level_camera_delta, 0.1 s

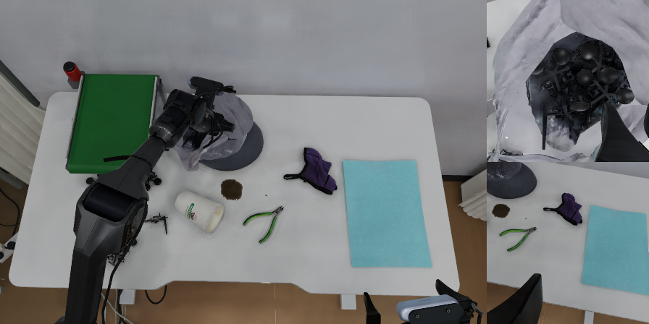R 281 761 48, -9 66 75, 98 -5 17, 125. L -86 912 461, 15 95 28, 95 -6 -31, 27. Camera 1116, -1 93 37, 100 1 0

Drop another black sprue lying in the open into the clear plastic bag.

R500500500 L499502499500500500501
